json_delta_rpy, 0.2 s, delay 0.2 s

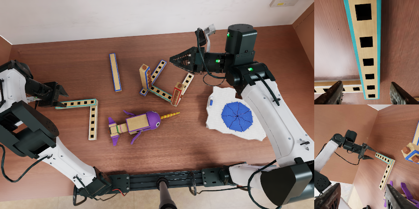R 371 -47 326, 29 92 -26, 33 -35 -88, 46. L 359 429 79, 0 -28 -96, 100 -7 2, 45. Camera 72 31 786, 32 -2 -95, -7 -100 0

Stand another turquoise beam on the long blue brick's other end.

{"right": {"grip": 0.48}, "left": {"position": {"x": -6.1, "y": -17.4, "z": -1.4}, "rotation": {"roll": 2.1, "pitch": -1.6, "yaw": -13.5}, "grip": 0.56}}
